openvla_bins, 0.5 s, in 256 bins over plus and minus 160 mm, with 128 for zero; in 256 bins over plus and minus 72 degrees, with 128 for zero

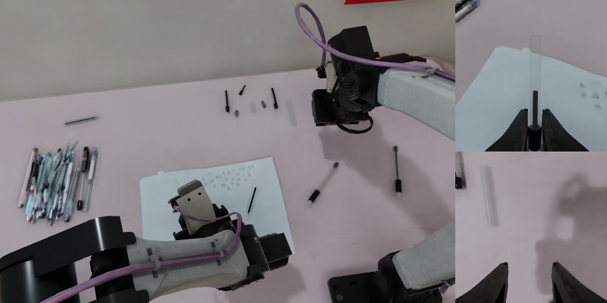R 213 -78 734, -4 13 99, 100 -5 4, 33. L -76 111 666, -44 -42 79, 86 -45 24, 11. Camera 709, 2 -43 -90

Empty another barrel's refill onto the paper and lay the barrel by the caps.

209 187 108 128 134 139 96 110 81 121 122 130 130 0
